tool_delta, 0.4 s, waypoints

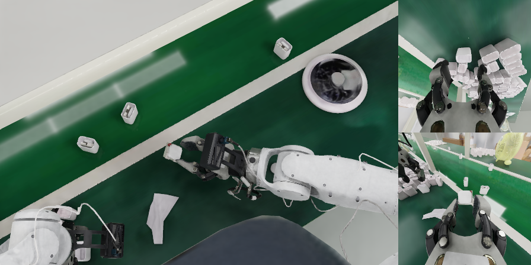R -38 886 249, -96 19 23, 23 0 97, 35. L -271 945 43, 0 100 0, 2 0 -100, 61. Camera 1035, 0 95 32, 100 0 0

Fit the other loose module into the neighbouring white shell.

R500500500500500500486 L499498541500500495501
